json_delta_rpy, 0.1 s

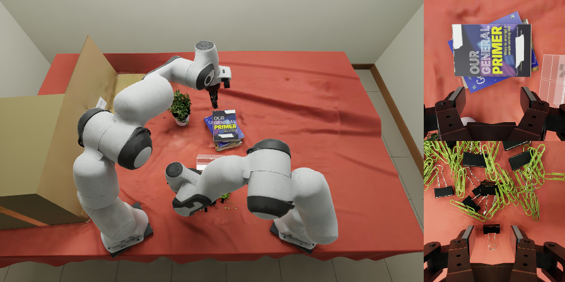R 144 145 24, -1 0 -100, -100 0 1, 39. L 526 -26 301, 1 -14 -99, -100 -3 0, 60. Camera -186 8 1181, 48 -1 -88, -2 -100 1

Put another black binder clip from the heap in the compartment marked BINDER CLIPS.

{}
